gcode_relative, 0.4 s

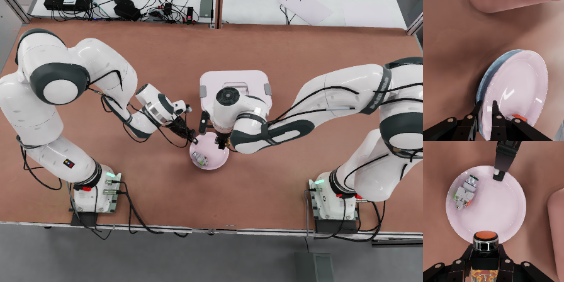R 150 -26 146, 0 0 -100, 99 -12 0, 38. L 192 102 42, -27 -57 -78, -32 -71 63, 17. Camera -271 25 1118, 40 -1 -92, 3 -100 2

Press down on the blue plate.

T1 G91 G1 X16.7 Y16.5 Z-44.0 A0.0 B0.0 C0.0 S0.3
T2 G91 G1 X4.9 Y11.0 Z15.3 A0.0 B0.2 C0.0 S14.6
